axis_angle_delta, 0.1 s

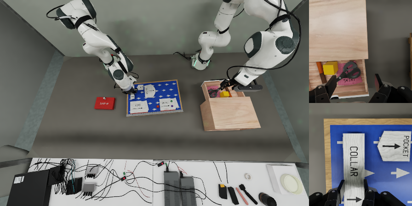R 419 -217 154, -7 0 -100, -8 100 0, 37. L 502 505 396, 0 0 -100, 0 -100 0, 72. Camera 833 38 1054, -33 -4 -94, 0 100 -4

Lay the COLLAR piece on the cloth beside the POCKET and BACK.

right position: 0.2 0.2 -1.2; rotation: 0.86 -0.48 0.17 0.1; gripper: 0.0
left position: 0.0 0.0 0.0; gripper: 7.2
